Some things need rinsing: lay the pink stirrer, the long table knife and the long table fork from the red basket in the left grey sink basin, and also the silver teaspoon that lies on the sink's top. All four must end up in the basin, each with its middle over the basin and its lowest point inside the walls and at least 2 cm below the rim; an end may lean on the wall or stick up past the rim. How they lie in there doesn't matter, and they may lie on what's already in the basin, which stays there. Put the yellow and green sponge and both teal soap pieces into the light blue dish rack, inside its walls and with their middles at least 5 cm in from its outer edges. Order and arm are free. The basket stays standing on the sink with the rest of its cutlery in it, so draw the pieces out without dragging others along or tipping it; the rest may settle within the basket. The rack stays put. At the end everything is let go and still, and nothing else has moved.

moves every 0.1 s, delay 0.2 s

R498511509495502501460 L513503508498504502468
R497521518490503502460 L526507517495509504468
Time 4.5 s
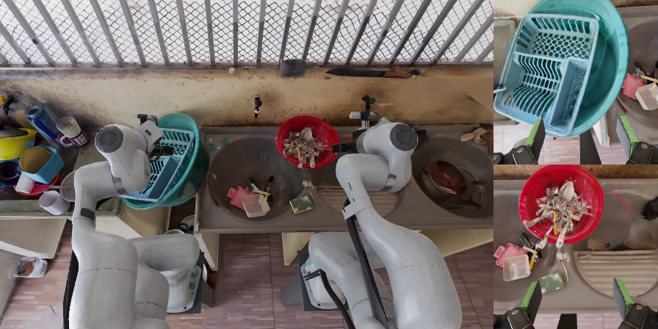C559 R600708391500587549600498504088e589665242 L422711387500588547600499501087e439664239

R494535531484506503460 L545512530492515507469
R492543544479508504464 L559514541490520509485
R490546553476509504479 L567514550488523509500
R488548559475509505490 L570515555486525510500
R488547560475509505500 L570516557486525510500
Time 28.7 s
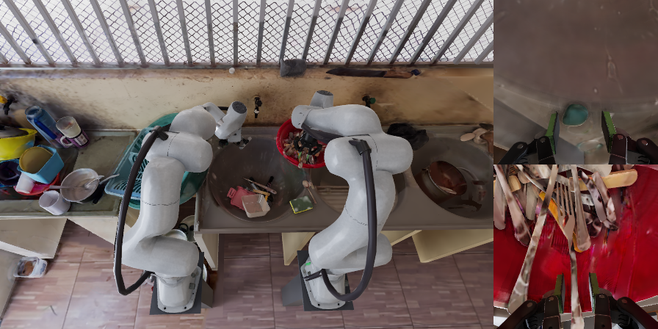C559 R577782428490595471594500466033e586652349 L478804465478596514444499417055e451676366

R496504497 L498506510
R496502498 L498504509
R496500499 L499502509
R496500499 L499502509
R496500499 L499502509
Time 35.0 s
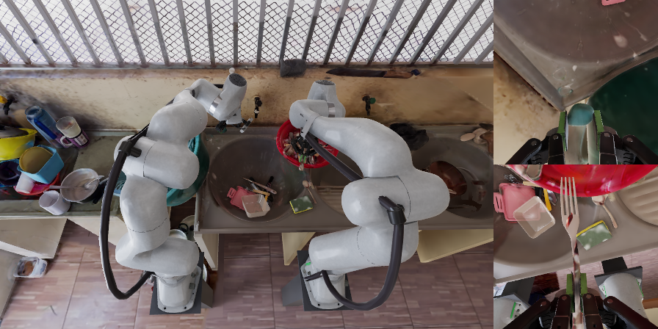C559 R566745402492595470597500474009e586638311 L477756452478597511453500412033e446651342

R501502501 L501501503
R501502501 L501501503
R493503503502495501492 L500486502500499499490
R485504505503489501492 L499471500499498498490
R474506509506481502492 L492449498499497497490
R466508512509476503492 L484431494498496496490
R462510515510473503492 L466428491497494495490
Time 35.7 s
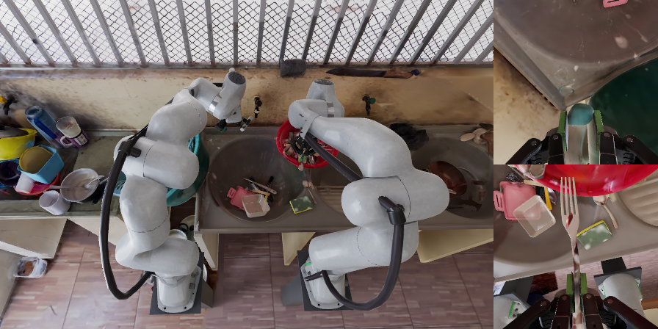C559 R564745402493595471598500478009e586638311 L477754453480597511454501411033e446650341

R462512516511472503492 L452433489497493494490
R463515515510471503492 L437455489497493494490
R464517515510471503492 L428474491497493494490
R465521515510471504492 L424491491496493494490
R466523515510471504492 L424501490496492494490
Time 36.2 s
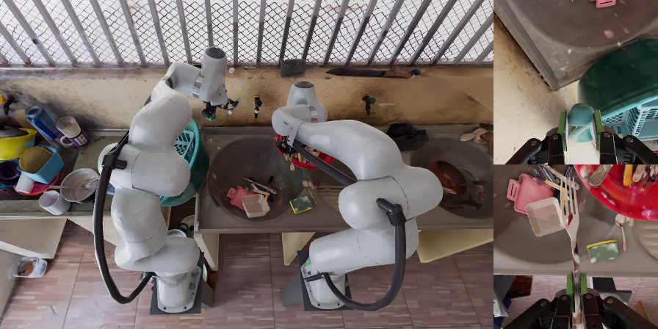C559 R550747406498598480599504510009e584639312 L463731452488599507461502408033e441645333

R467528514511471504492 L426504488496493494490
R468531514511471503492 L428503488496493494490
R469538513510471503492 L430505488497493494490
R470543513510471503492 L432507489497493494490
R473555515510472503492 L437517489497494495490
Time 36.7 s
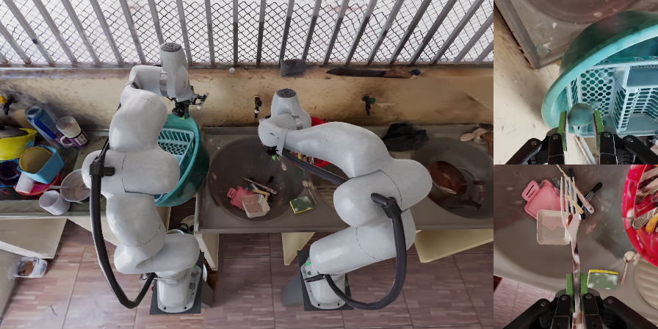C559 R537754411499600491590504543009e581640317 L434731451496600503469501405033e435644331

R476565516510473503492 L441527491497494495490
R484576515508477503492 L452542494497495496490
R490582513506480502492 L461554499498496496490
R496584512505484502492 L474564502498497498490
R499584512504487502492 L483569503
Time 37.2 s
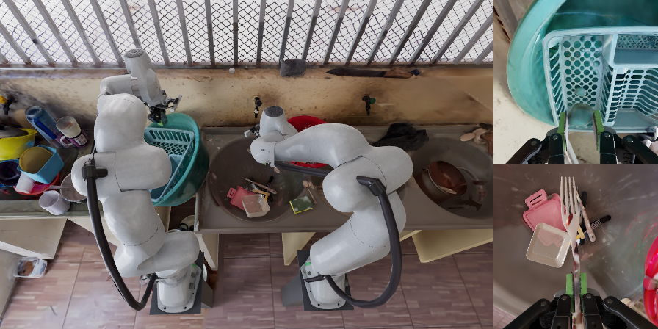C559 R528774416498600502573501569009e576643329 L411738447504600500476501403033e429645332

R503583512504489502492 L491569503
R505582513504489502492 L496568502
R504581515504490502492 L497565502
R502580516504490502492 L496564501
R500580517504490501492 L496559501
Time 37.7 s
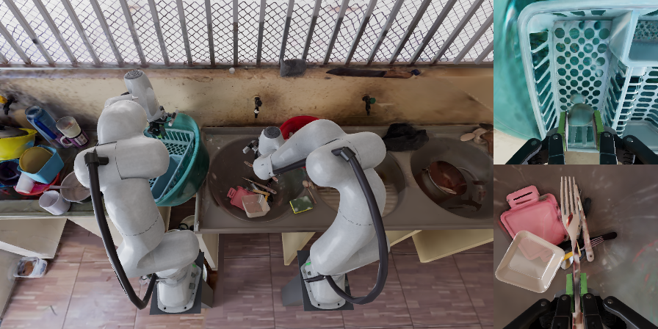C559 R529804419496600505562499578009e571655349 L405763447505600499478500402033e426650341

R500581518504489501492 L496556500
R500579518505490501492 L497547500
R500578518505490502492 L497539500
R501569516504492501492 L498531500
R501561514504494501492 L498526500
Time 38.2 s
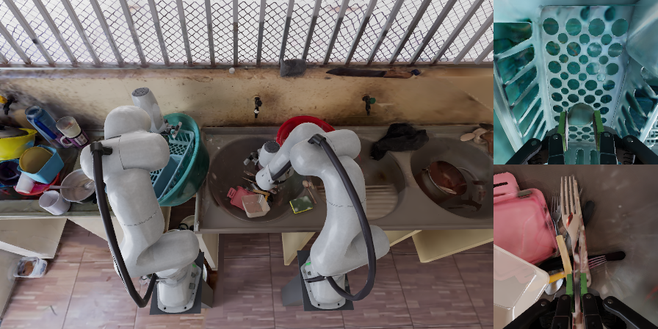C559 R530833423494600507554498584009e565674366 L404783448505600498478500402033e423656349

R501549513503495501492 L499521500
R501539512503496501492 L499519500
R500524509503497501492 L499514500
R500512508503497501492 L499509500
R500503505503497501492 L499506500
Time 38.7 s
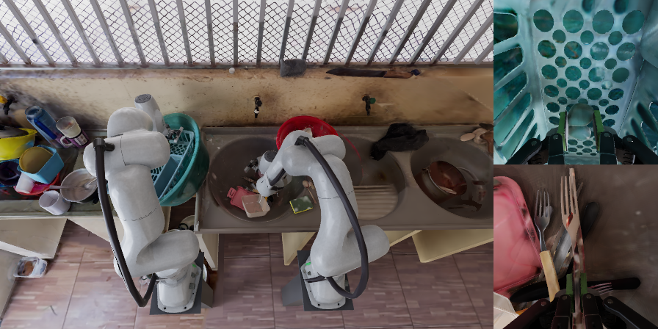C559 R530853426493600507551497586009e562692375 L404791448505600498479500402033e422659353

R501499504503497500492 L499503500
R502498502503498500492 L499503500
R502499501503498500492 L499503500
L500502500
R501500497
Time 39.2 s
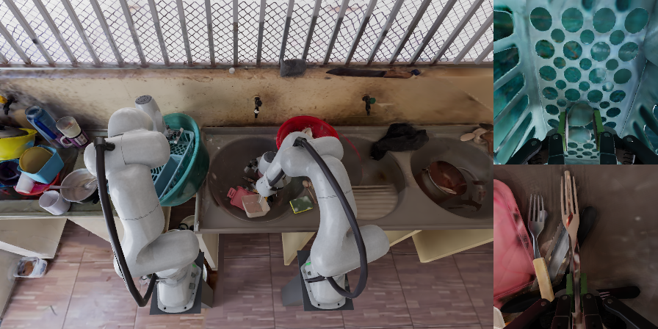C559 R530855428493599509550496586009e561695376 L404793448505600498478500402033e422660354

R502500495
R502500495
R502499497
R501499498
hold
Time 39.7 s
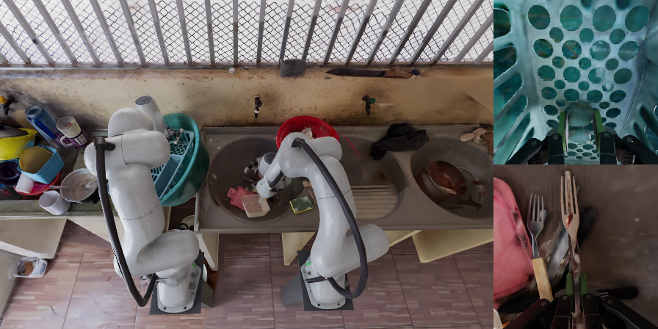C559 R530856428493599510549495587009e560695375 L403793448505600498478500402033e422660354

hold
hold
hold
R500498499499500500521 L499499500500500499522
R500498499499500500521 L500499500500500499522
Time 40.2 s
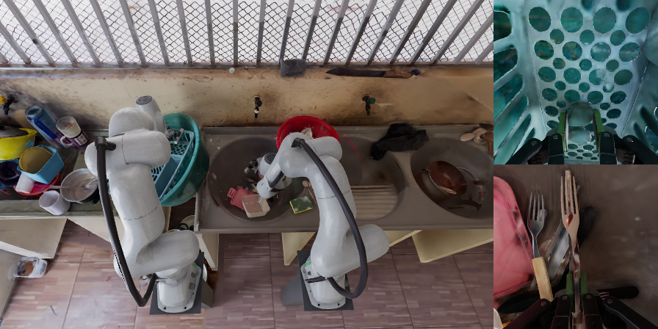C559 R530856428493599510549495587009e560695375 L404793448505600498478499402033e423660354

R500498499499500500521 L500499500500500499522
R500498499499500500512 L499499500500500500515
R500482498 L500483499
R499467497 L502468499
R498445495 L504445497
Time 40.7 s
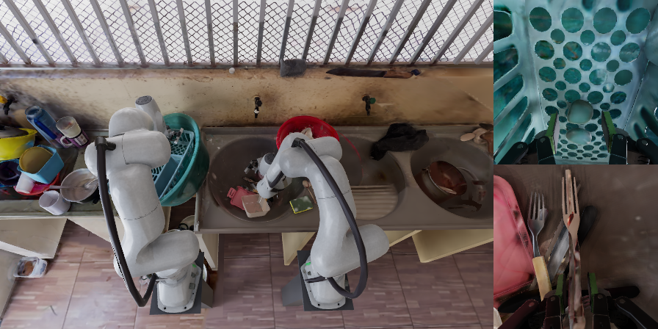C559 R530856427493599510549495587030e561694375 L404793448505600499478500402055e423660353

R498428491 L506426494
R498417488 L509413492
R499413485497500499500 L510408490
R501413484497500499500 L514410487
R501416485497500499500 L516415485
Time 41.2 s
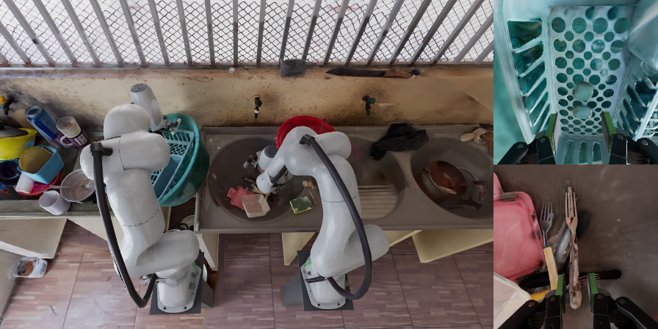C559 R529837427493599511548494587030e563679369 L404774450505600499478501403055e424654347

R501419486 L525422480
R500421487 L532427475499496500500
R499422489 L543439466499495500500
R499422490498500500500 L551448459499494500500
R499422491 L559464450499493500500
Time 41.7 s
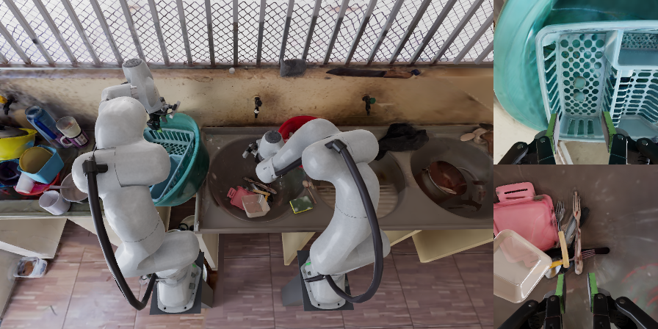C559 R529807423494599509548495588030e571657352 L411744446506600500477501403055e429645332

R498422492 L563478443499492500500
R501423494 L564490438499492500500
R503424496499500500500 L563497436499492500500
R511427500 L562502436499491500500
R517429504499500499500 L561505439500491500500
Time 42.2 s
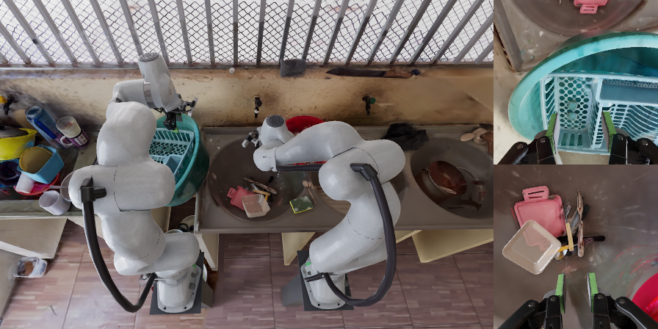C559 R529779420495600507547496588030e577645333 L435731434508600499482501402055e435640317

R529438511498500499500 L561508443501490501500
R537445517 L561511446502490501500
R546459525498500500500 L561515448502490501500
R551470530497499500500 L561517450502490501500
R553483532497499500500 L560520453502490501500
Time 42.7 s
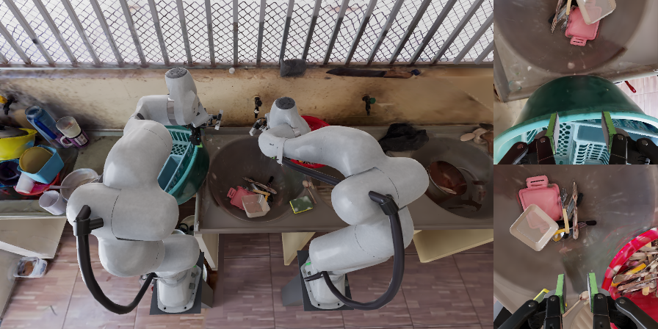C559 R539757419498600506546495589030e581639317 L461733416511599498490499400055e440638302

R553492534497499500500 L559522456502489501500
R552498535497500499500 L559526460502489501500
R552503537497499499500 L559528462502488500500
R552506538497499498500 L558530465502488500500
R553508540497499498500 L558532467501488500500
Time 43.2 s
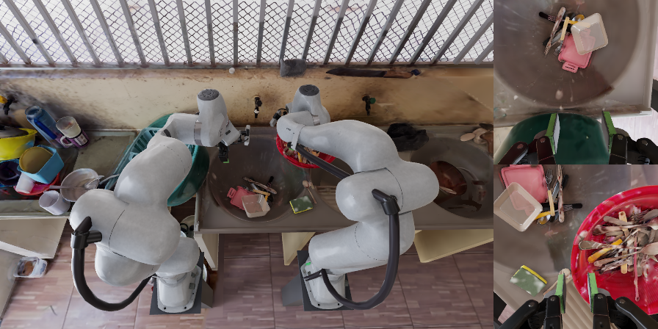C559 R561752426499600503545497589030e584639317 L488741402513599499500499400055e442638295

R554508540497499497500 L559534469501489500500
R554508540497499497500 L562537471500489499500
R553509539497498497500 L564539472499489499500
R552510538498498497500 L566540473499489499500
R550515536498498497500 L566540474499489499500
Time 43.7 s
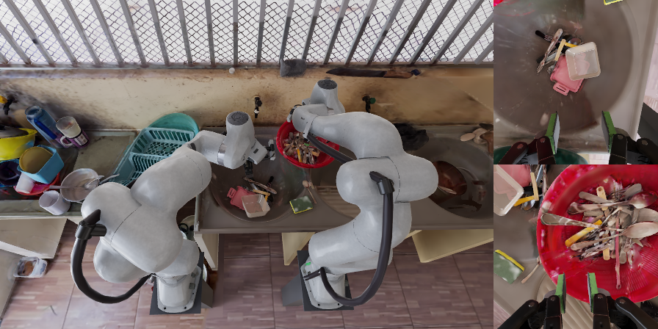C559 R580755435501600501545499589030e587641325 L512751391514599503512502401055e446639297

R548519535498499496500 L566539475499490499500
R542526533498499496500 L568539478499491499500
R538531532498499497500 L570539480499492499500
R531534530499499497500 L571542482499493499500
R526534529500499497500 L573544484498494498500
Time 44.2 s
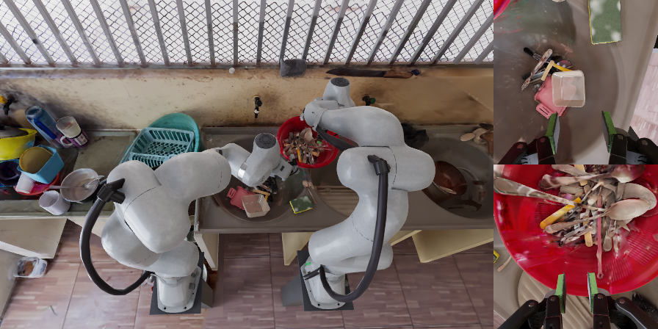C559 R596762441503600498544501590030e590644335 L536764381515599505524502403055e451640310

R521530526500499497500 L572546486498496498500
R517525524 L569547490498497499500
R514519523 L559543495
R513514522502499498500 L550536498
R512508521502499498500 L534523501
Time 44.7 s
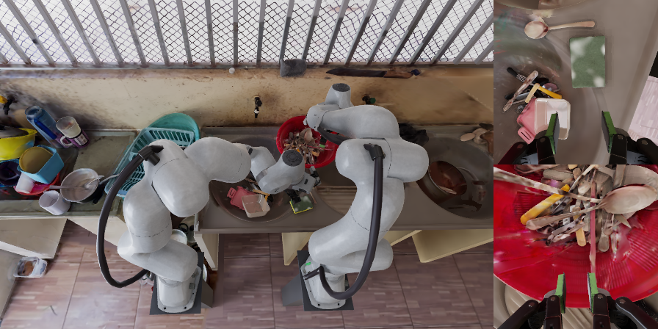C559 R602773444504600495544503590030e592649343 L559779375516599505529500404055e461649331

R510505520502499498500 L520511504
R510502520502499498500 L510502505
R509502519502499498500 L504498505
R509502519502499498500 L503497503
R509502519 L502498502
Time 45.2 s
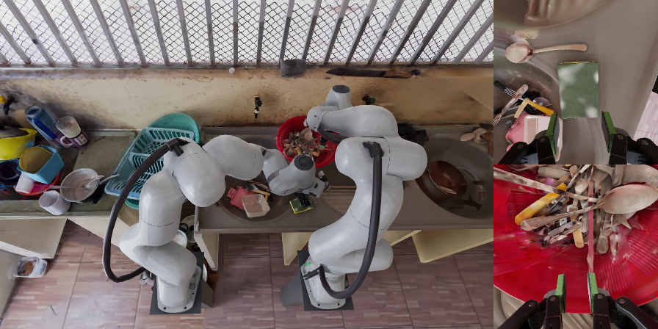C559 R603775445504600495543503590030e592650345 L569787374517599503530498405055e469656339

R508503517 L502498501
R505503513
R502502508
R500500503
hold
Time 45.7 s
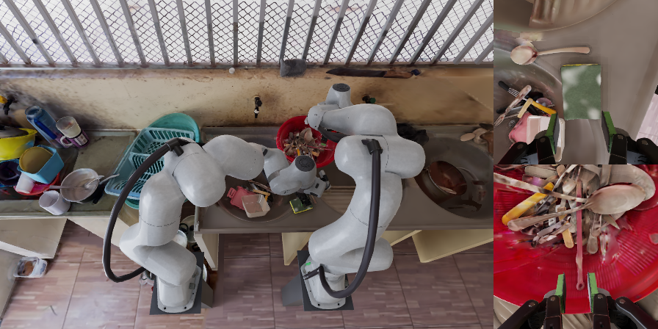C559 R605776449506600497543501590030e593651347 L570787375516598505530500405055e469656339

R499497497
R499497497
R499497496
R499497496
R499497496
R499498496
R499498496
R499499496
R498500496
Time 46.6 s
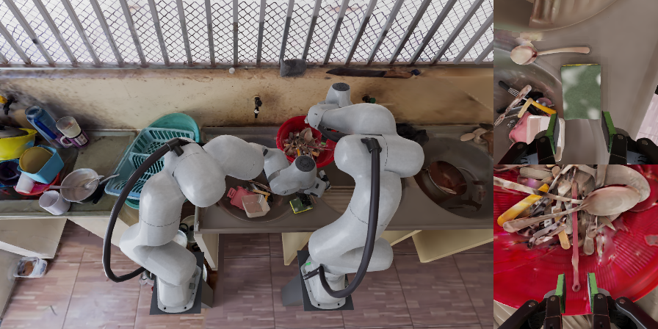C559 R605776450506600497543500590030e593652348 L570787375516599505531500405055e469656339

R498500496
R499500497
R499500498
R498513500 L503512500500500500533
R498526501 L507524500500500500533
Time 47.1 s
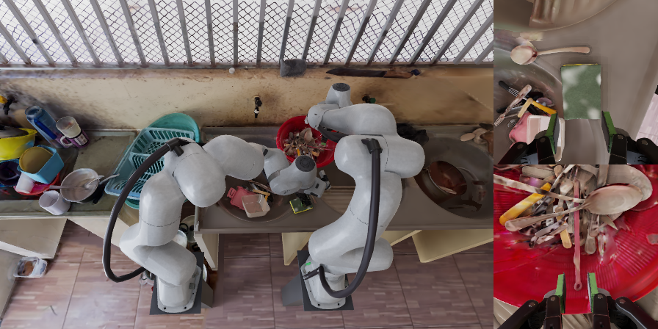C559 R605776449506600497543500591030e593652348 L570787375516599505531500405055e469657339

R498525503 L507525500500500500531
R499531505 L511531499499500499519
R500531508 L513531500499501498507
R500530508 L513530501
R501527508 L512527502
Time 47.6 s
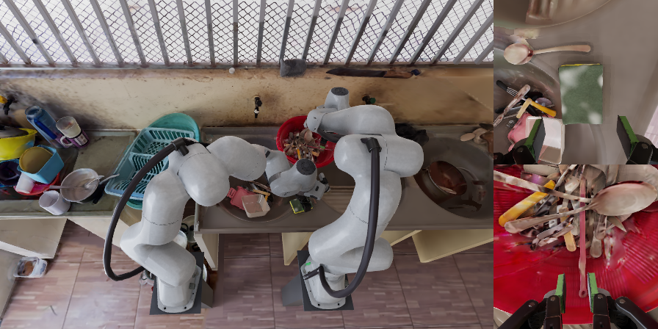C559 R605781448506600496542501591030e593653349 L570792375514599506530501405087e472659341

R501524508 L511523502
R502520508 L510519502
R502517508 L509516502
R503514508 L508512501
R503514508 L507512501
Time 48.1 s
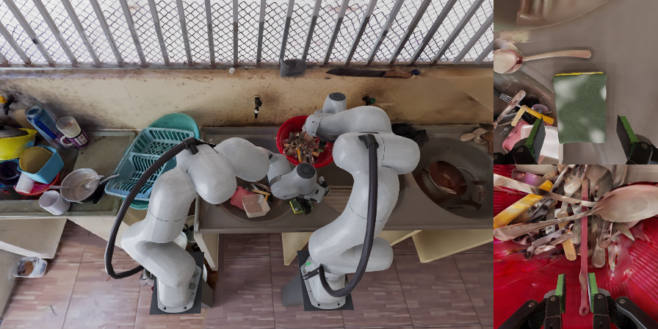C559 R604788448505600496541502591030e593655353 L572800375515599505530501404087e476664344

R503514507 L507512501
R503515507 L507514501
R503514507 L507512501
R504512507 L506510501
R504510507 L506507501
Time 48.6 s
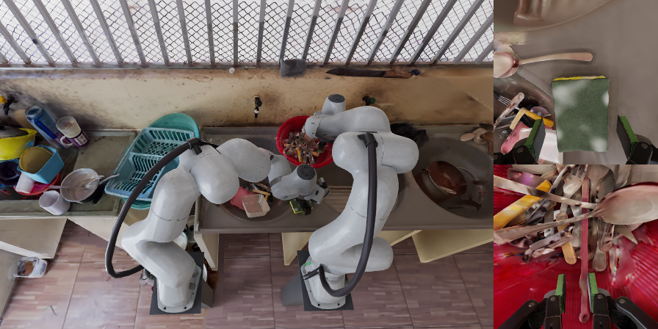C559 R604790448505600496541502591030e594656354 L573803375515599505530501404087e477666345

R504509507 L505505501
R504508507 L505504501
R504508507 L505505500
R504508506 L504505500
R503506506 L503504500
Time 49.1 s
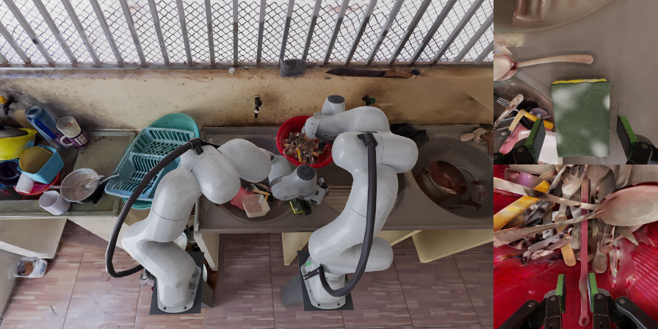C559 R604791448505600496542501591030e594657355 L573804376515599505530501404087e478667345

R502503505 L502502500
R501500505
R500498504
R500498502
hold
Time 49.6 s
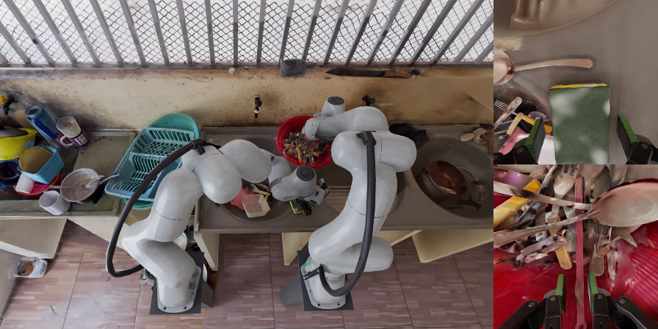C559 R605794449506600497543500590030e594658356 L574805376516599505530500405087e479668346

hold
R499500498
R499500498
R499500498
R499500498
R499499498
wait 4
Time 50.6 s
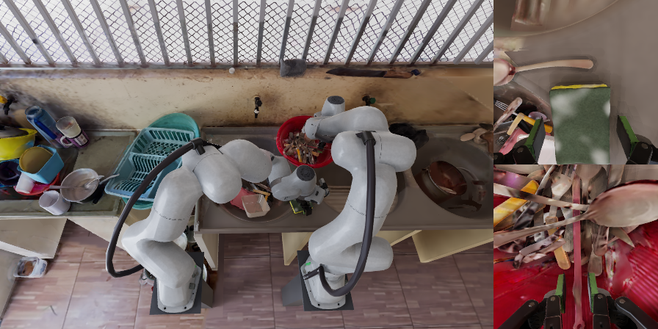C559 R605793450506600497543500590030e594658356 L574805376517598505530500405087e479668346

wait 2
R501499500500500500470 L499499499500500500460
R501499500500500500470 L498499499500500500460
R500499500500500500471 L499499499500500500460
R500499500500500500486 L499499499500500500460
R500499500500500500488 L498499499500500500460
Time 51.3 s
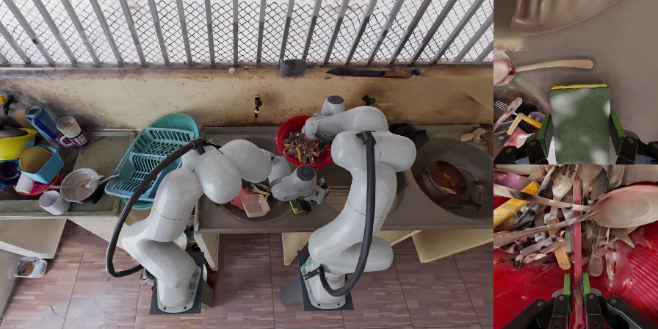C559 R605793450506600497543501590013e594658356 L574805376517598505530500405063e479668346

R500499500500500500489 L498499499500500500460
R502494499498500496489 L497485500500500500460
R503489498496500492490 L496470500
R504485498495500489490 L487459502
R505483497495500489490 L477452503
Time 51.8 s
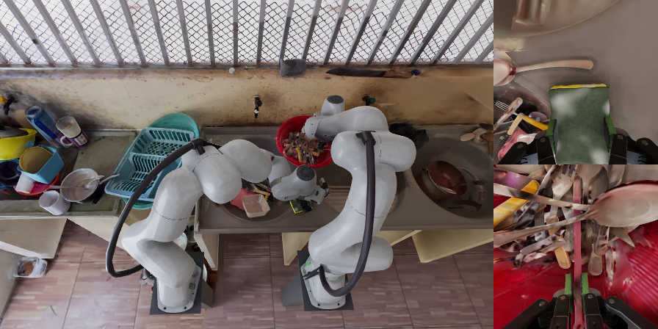C559 R605793449508600496543501590012e593658356 L575804376517598506530500404055e478667345

R504486497496500491490 L473458503
R505485496496500492490 L463465505
R507485495495500491490 L457472506
R507486496496500492490 L459479505
R506483497495500490490 L457480506
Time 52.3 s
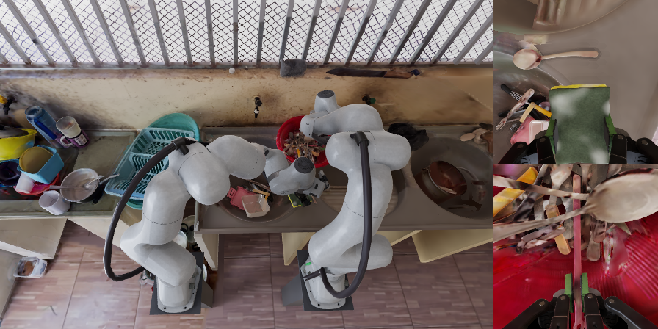C559 R607788449521597490543500590012e589658356 L569791378517598507531502405055e470659341

R505481497494499488490 L456479506
R503484497495499490490 L466482504
R499482499494499488490 L465481505
R498480500492500485490 L464479505
R495478503490500481490 L464479505
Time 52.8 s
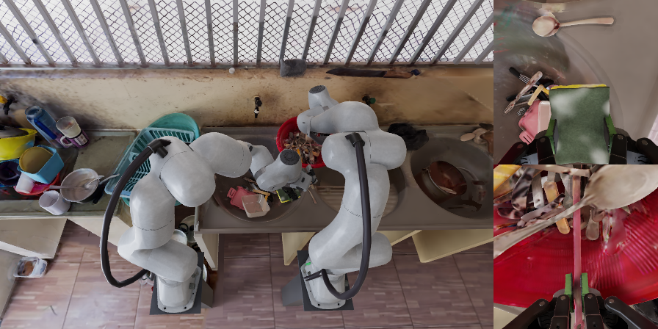C559 R610781447535592483543500590012e586658356 L555785381516599506531501405055e461651336

R490479508489500479490 L463478507
R490480510490499481490 L468480506
R494482510491499483490 L472482505
R504481506494499489490 L479485502
R513479501496500495490 L484487501
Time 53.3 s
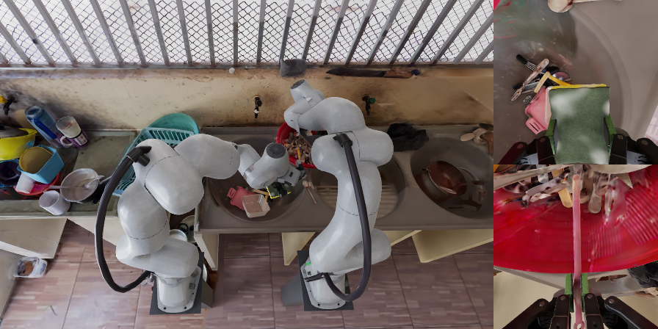C559 R608769446556579474543500590012e580660358 L543779384516599505531500405055e455646329

R515473498500500503490 L488489500
R513468495502499508490 L491491500
R507473494502498510490 L494492500
R500475492503497514490 L496493500
R493482490503497516490 L497493500
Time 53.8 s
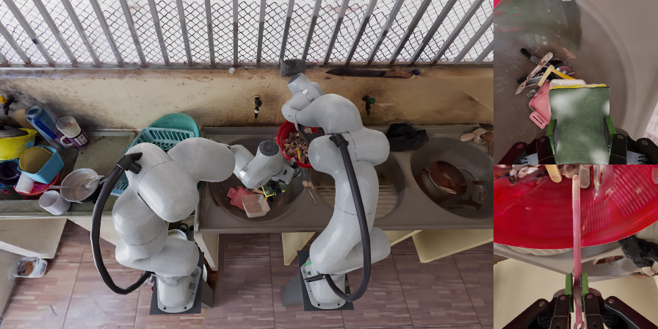C559 R612758449561574473544496590012e578660358 L538777385516599506531501405055e453644325

R489489490503497517490 L498493500
R488493492503497517490 L498493499
R489499494503497514490 L498493499
R490502495502496513490 L498493499
R489504496502496512490 L498494500
